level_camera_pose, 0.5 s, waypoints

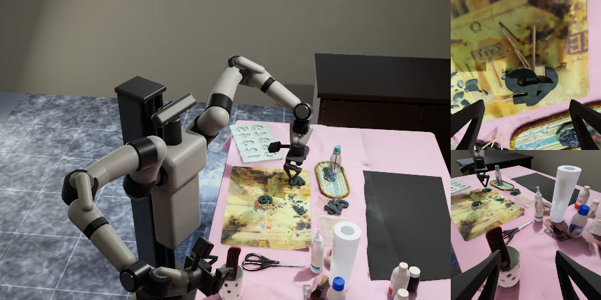R -9 1051 994, 70 27 66, 69 -1 -72, 57. L 267 1214 1635, 0 100 7, 35 -7 93, 89. Base. Camera 1285, 0 56 83, 100 0 0
R498763498570527566569499428057 L567803659500600507535493593089 B500500500

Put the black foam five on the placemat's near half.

R498763498570527566569498427058 L567805658501600506537494593089 B500500501
